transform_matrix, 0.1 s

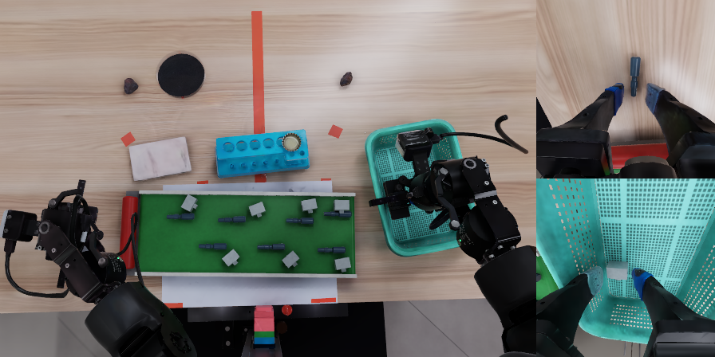R 253 -239 29, -1 11 -99, 16 -98 -11, 35. L 214 315 20, 4 27 -96, 99 -17 0, 25. Camera 159 3 856, 16 -2 -99, -3 -100 1
right matrix: 0.986 0.164 -0.013 0.253 0.164 -0.980 0.110 -0.239 0.006 -0.111 -0.994 0.029; gripper: 0.035
left matrix: 0.163 0.986 0.044 0.214 0.949 -0.169 0.266 0.315 0.270 -0.002 -0.963 0.020; gripper: 0.025

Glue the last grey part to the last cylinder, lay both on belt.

right matrix: 0.986 0.165 -0.013 0.252 0.165 -0.980 0.111 -0.239 0.006 -0.111 -0.994 0.024; gripper: 0.027
left matrix: 0.157 0.987 0.046 0.213 0.952 -0.163 0.260 0.315 0.264 0.003 -0.965 0.014; gripper: 0.015
